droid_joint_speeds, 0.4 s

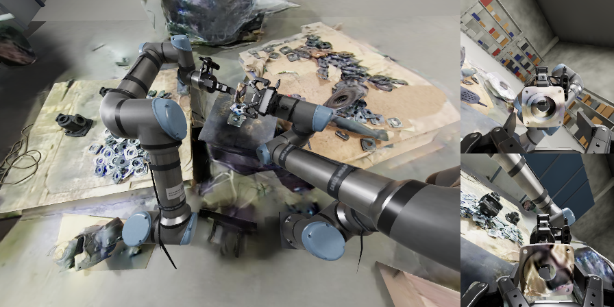R joints -57 -99 -125 33 115 -50, 521 -30 170, 52 83 -17, 67 -27 70, 76. L joints -88 -138 -48 -191 35 149, 539 1 167, -52 -83 17, -54 48 69, 88. Camera 96 -23 567, 38 5 -93, 5 -100 -3

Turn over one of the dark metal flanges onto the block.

[0.00, 0.00, 0.00, 0.00, 0.00, 0.00, 0.39, -0.06, 0.04, -0.07, -0.03, -0.06, 0.06, 0.00]
